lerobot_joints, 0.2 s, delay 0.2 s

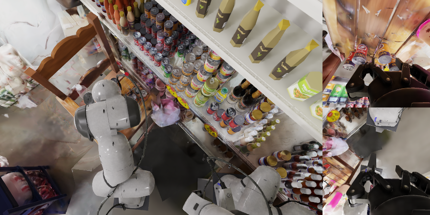R joints 60 -72 31 -158 32 92 -32, -69 -22 456, -2 9 -100, -98 -21 0, 72. L joints 5 30 15 -129 -92 159 118, 511 476 117, 41 -12 -90, 26 96 -1, 72. Camera 72 133 1335, 30 2 -95, 8 -100 0
{"right_j1.pos": 59.8, "right_j2.pos": -72.4, "right_j3.pos": 31.0, "right_j4.pos": -157.7, "right_j5.pos": 31.9, "right_j6.pos": 92.5, "right_j7.pos": -32.0, "right_grip.pos": 81, "left_j1.pos": 5.0, "left_j2.pos": 29.9, "left_j3.pos": 14.5, "left_j4.pos": -129.4, "left_j5.pos": -91.8, "left_j6.pos": 159.0, "left_j7.pos": 118.0, "left_grip.pos": 81}

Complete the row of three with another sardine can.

{"right_j1.pos": 59.8, "right_j2.pos": -72.4, "right_j3.pos": 31.0, "right_j4.pos": -157.7, "right_j5.pos": 31.9, "right_j6.pos": 92.5, "right_j7.pos": -32.0, "right_grip.pos": 80, "left_j1.pos": 5.6, "left_j2.pos": 31.4, "left_j3.pos": 14.0, "left_j4.pos": -127.7, "left_j5.pos": -94.7, "left_j6.pos": 158.9, "left_j7.pos": 121.5, "left_grip.pos": 81}
